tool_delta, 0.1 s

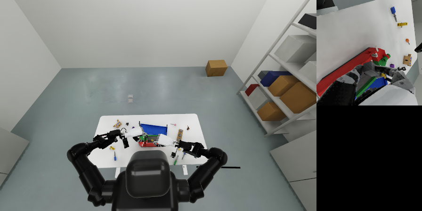R -7 971 375, -68 74 0, -70 -64 31, 18, tips -1 127 192, -1 167 211, -15 121 160, -37 126 155, -59 132 151. L -90 918 400, 69 67 -27, 69 -50 53, 31, tips 5 103 200, 7 168 213, 18 115 159, 40 119 155, 62 123 151. Camera 1141, 1 77 63, 100 -2 0

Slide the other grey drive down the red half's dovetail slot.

R518527510496504497482t500500500 L500498502500500499497t500500500i500500500
